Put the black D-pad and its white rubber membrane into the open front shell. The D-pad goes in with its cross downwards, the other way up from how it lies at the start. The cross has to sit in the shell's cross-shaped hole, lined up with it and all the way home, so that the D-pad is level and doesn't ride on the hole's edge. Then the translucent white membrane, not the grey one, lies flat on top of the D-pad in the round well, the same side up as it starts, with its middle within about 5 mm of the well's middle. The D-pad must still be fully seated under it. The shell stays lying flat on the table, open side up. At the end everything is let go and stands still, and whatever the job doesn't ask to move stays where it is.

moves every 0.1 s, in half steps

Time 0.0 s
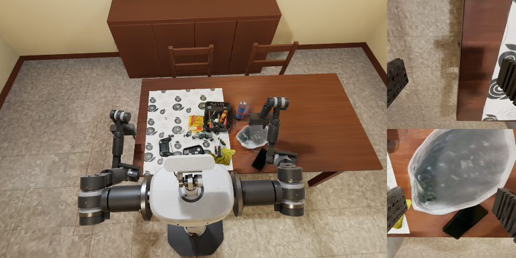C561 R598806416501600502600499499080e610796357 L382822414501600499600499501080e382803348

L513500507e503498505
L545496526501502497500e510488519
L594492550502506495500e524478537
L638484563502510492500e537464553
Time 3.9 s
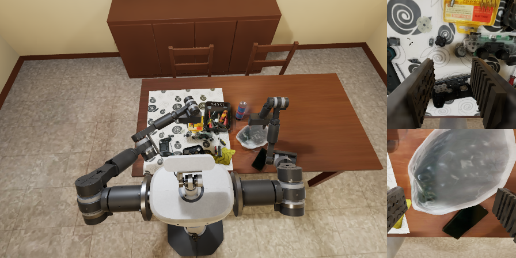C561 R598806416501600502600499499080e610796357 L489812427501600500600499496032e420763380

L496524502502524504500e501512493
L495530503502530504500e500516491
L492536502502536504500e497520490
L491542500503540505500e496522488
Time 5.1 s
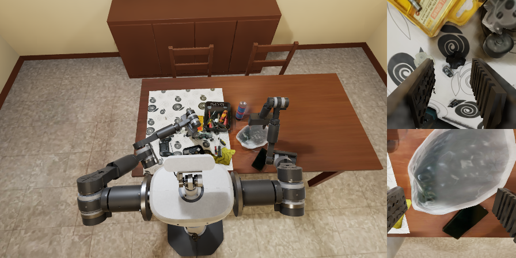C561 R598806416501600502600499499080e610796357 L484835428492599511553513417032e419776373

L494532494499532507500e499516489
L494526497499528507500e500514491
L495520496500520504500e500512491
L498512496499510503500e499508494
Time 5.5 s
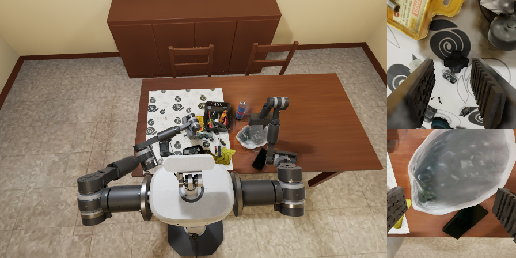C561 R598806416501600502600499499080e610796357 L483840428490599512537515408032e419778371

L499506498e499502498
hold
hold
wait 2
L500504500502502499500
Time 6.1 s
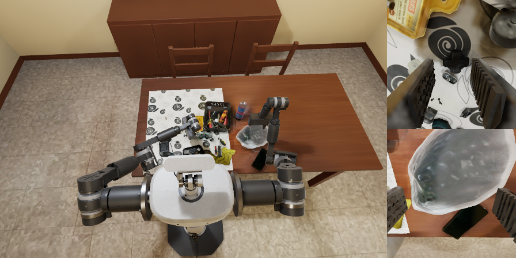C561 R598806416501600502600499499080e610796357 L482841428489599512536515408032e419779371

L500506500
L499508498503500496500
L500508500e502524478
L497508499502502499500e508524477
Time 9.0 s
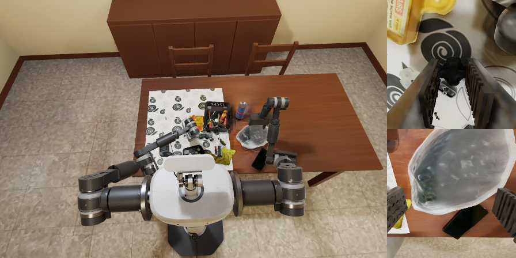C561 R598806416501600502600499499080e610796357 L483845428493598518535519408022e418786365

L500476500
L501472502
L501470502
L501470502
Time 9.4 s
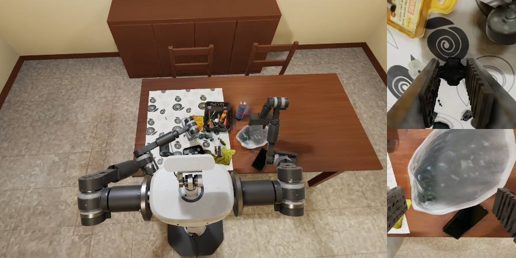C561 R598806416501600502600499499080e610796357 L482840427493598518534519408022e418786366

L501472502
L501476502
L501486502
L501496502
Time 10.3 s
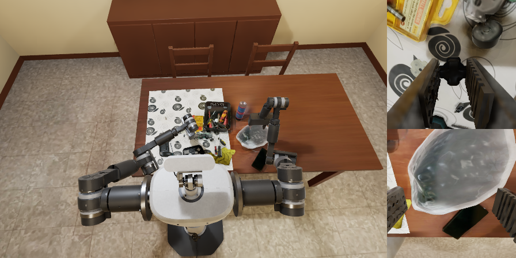C561 R598806416501600502600499499080e610796357 L486836424502599512540510409022e417786365

L562498433467476452490e489536467
L573480425459468440490e488546456
L574454427453462432490e488552448
L565426438450458427490e486554440
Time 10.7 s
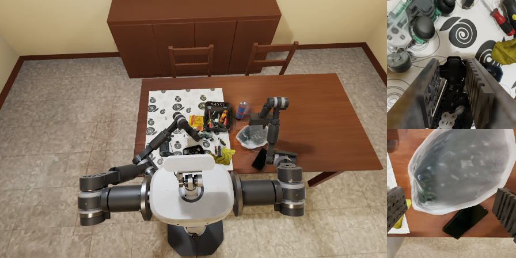C561 R598806416501600502600499499080e610796357 L502828409548587487554460426022e415795356

L547402452447456426490e485554433
L519382472445456427490e487552428
L490372490447456431490e488548427
L462372505452460435490e490544426
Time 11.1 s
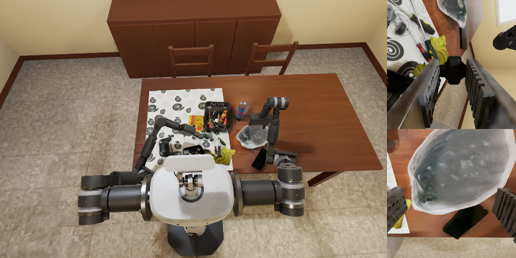C561 R598806416501600502600499499080e610796357 L505801404589542483535412469022e413805342

L439382510459464440490e491538428
L426396514466468448490e492532434
L426420510473476458490e493524445
L438442508481482469490e496516459
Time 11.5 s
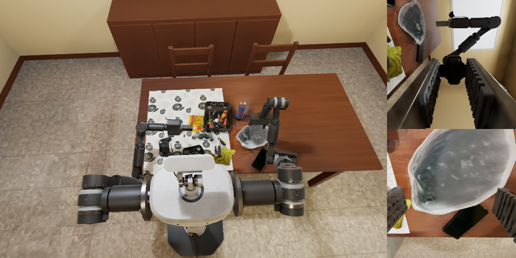C561 R598806416501600502600499499080e610796357 L491780406600504498504400496022e411811330

L462470505489490483490e498508476
L485492501495496496490e500502491
hold
hold
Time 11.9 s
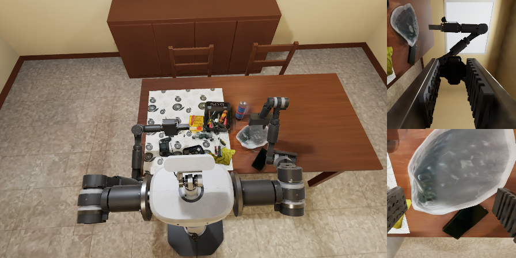C561 R598806416501600502600499499080e610796357 L488777406600499501499400500022e411812327

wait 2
R492504502501496502500e497502499
R472512506502484508500e490506494
R441522509503466514500e479512491
R412530508505452522500e469518485
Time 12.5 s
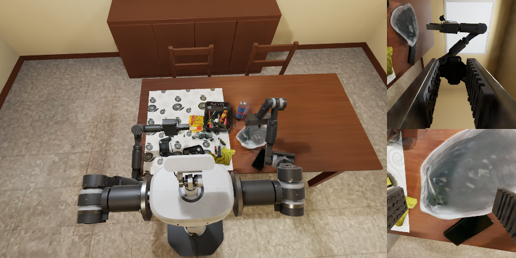C561 R589809418492600504598507518080e607798356 L488777406600499501499400500022e411812327

R383534506510444531500e461524478
R358532501513436538500e453528471
R337524492519432544500e445528468
R322508484523432551500e440528464
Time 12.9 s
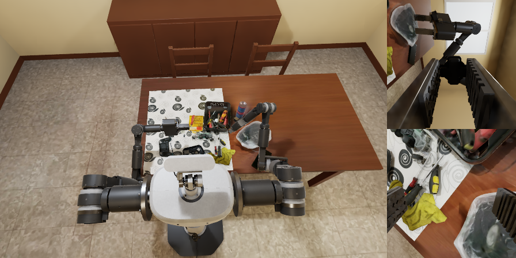C561 R558813418459591505571528565080e597803350 L488777406600499501499400500022e411812327

R312490475527434558500e439526462
R314470465531440563500e437526459
R323452461535448565500e435524455
R341434460533458566500e438520456
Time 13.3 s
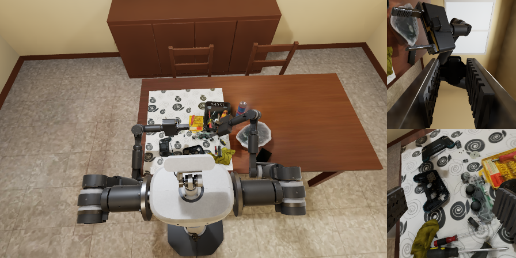C561 R519805412421561499521528594080e584808342 L488777406600499501499400500022e411812327

R360420463531468567500e439516458
R387414470529478564500e444512459
R410418475526486557500e448510462
R434426483521494548500e455506467
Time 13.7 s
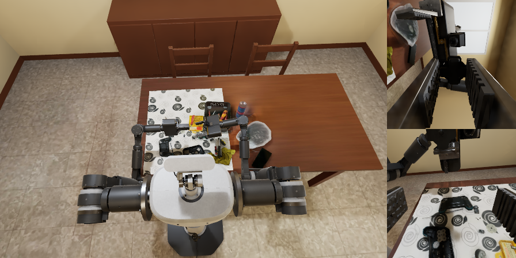C561 R497787407402521495497509600080e573810334 L488777406600499501499400500022e411812327

R453438489514498540500e464504471
R469454494509500529500e475502479
R484474495505500518500e484502488
R494492497503500505500e494500494
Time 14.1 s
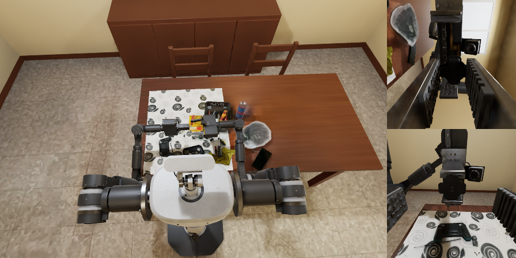C561 R491779406400502496496501600080e568811330 L488777406600499501499400500023e411812327

hold
hold
hold
hold
R498500501500500500478
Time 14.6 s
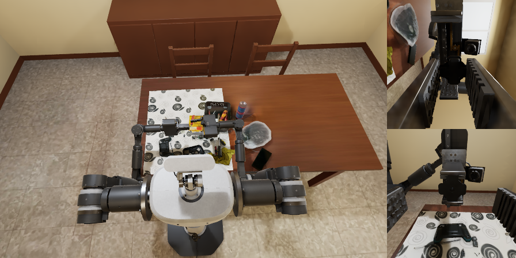C561 R491779406400502496496501600074e568811330 L488777406600499501499400500023e411812327

R496498500500500500478
R494496501500500500492
R494496501
R495496498e520502503
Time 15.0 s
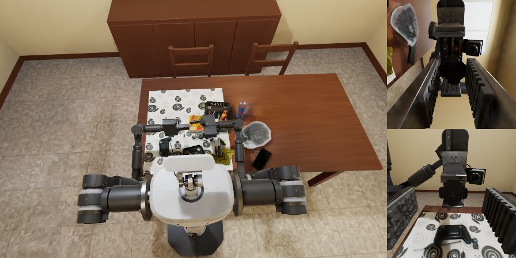C561 R489778405400501496496501600060e568811330 L488777406600499501499400500023e411812327

R495498498e524504503
R496504497
R498500501500500500476
R496498502500500500476
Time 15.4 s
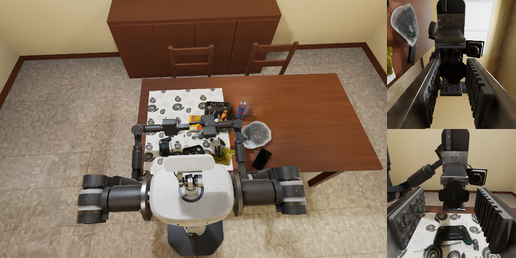C561 R488778405400502496496501600043e570811331 L488777406600499501499400500023e411812327

R496498500500500500491
R496498500
R496498500e516500505
R496498500e518502504
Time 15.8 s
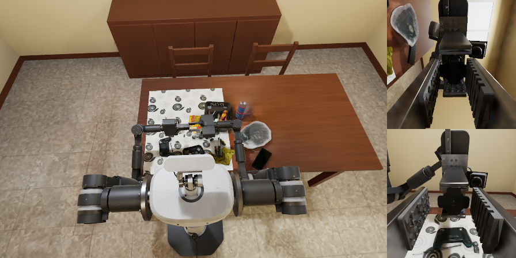C561 R487777405400501496496501600038e571811331 L488777406600499501499400500023e411812327

R496500497
R496498500
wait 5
R501500502
hold
R501500502
R502498504
hold
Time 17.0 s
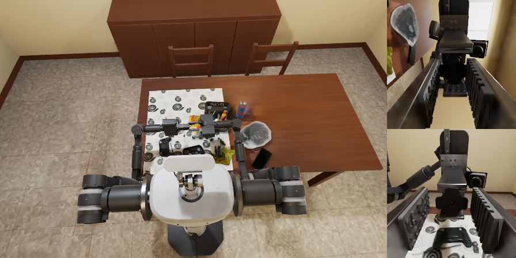C561 R487777406400501496496501600038e572811332 L488777406600499501499400500023e411812327

hold
hold
hold
R500500500500500500474
R500500500500500500474
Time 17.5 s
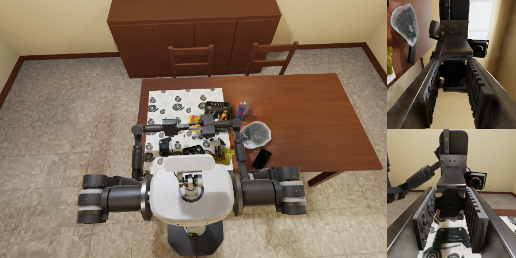C561 R487777406400501496496501600026e572811332 L488777406600499501499400500023e411812327

R500500500500500500487
R500500500500500500487
R500500500500500500487
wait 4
L500500500500500500520
L500500500500500500520
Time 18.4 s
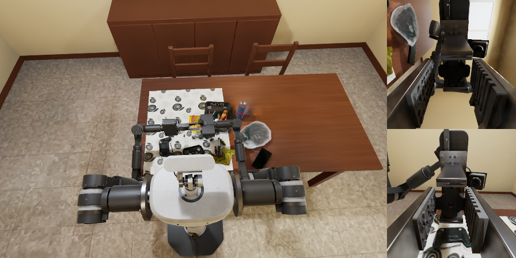C561 R487777406400501496496501600026e572811332 L488777406600499501499400500037e411812327

L500500500500500500510
hold
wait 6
L467512520500502500500e475496520
L385522568499504503500e417484565
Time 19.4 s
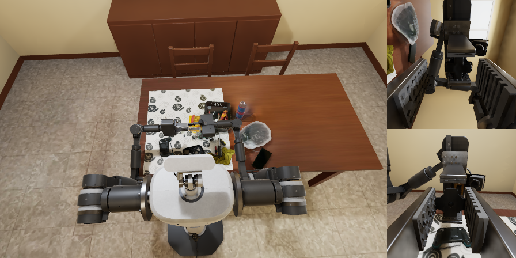C561 R487777406400501496496501600026e572811332 L481779409600498499498400501042e407812329

L315504608499500503500e374468596
L332480596502494499500e393466580
L415484550503494501500e448480539
L480496513
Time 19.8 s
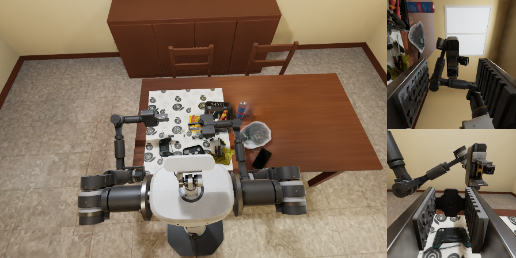C561 R487777406400501496496501600026e572811332 L455777424600499502499400499042e390807343

hold
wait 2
R493506495500498496490e500498504
R474518480500490487490e500492516
R453536462501480472490e501484531
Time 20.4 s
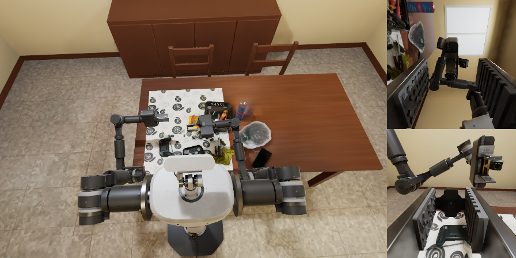C561 R483780403401509490490502600026e572810334 L455777424600499502499400499042e390807343

R441556448503474460490e501476545
R443572440506472447490e501470554
R456590439509472436490e502464563
R481604447513474427490e503456569
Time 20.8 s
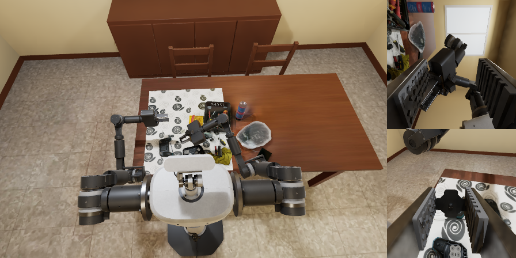C561 R474799390418550473472507596026e572803346 L455777424600499502499400499042e390807343

R511608465518480423490e505452570
R542604489523486420490e505448570
R567594512528492420490e506444567
R580572532529498428490e507446560
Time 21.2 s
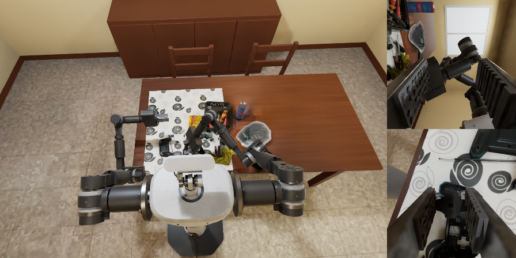C561 R485821389464591480470510595026e573793359 L455777424600499502499400499042e390807343

R588552546531504434490e508450553
R580530548528506447490e506456542
R561514542523504463490e505466531
R537504528514502479490e503480519
